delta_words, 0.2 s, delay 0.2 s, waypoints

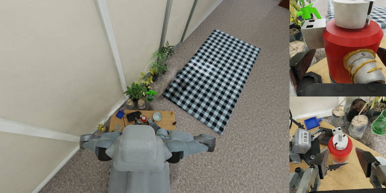R 38 1231 299, -42 70 58, 79 -2 61, 51. L 18 1332 345, 68 27 69, 71 1 -70, 100. Camera 1557, 2 91 42, 100 -2 0

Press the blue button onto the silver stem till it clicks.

R left 1 down 1 near 1 tipaway 0 open 1 L left 30 up 8 near 31 tipaway 0 open 1
